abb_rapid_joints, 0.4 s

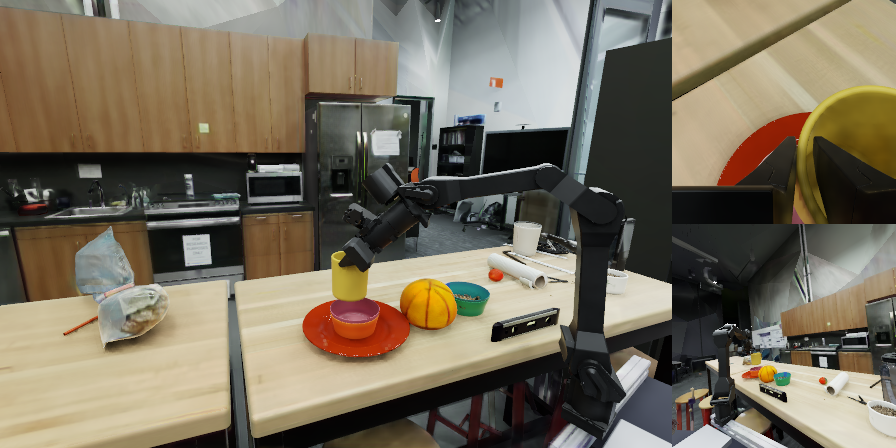R joints 27 96 84 -31 -4 -6, 415 229 190, 62 40 -68, 56 -83 2, 7. Camera -121 651 444, 78 -58 -24, -60 -80 0
MoveAbsJ [27.4,95.9,83.8,-30.8,-4.1,-5.6], vmax, fine, tool0;
g_MoveTo 7.3;

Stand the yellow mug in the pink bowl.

MoveAbsJ [27.7,93.1,80.2,-30.1,-3.5,-5.6], vmax, fine, tool0;
g_MoveTo 0.0;
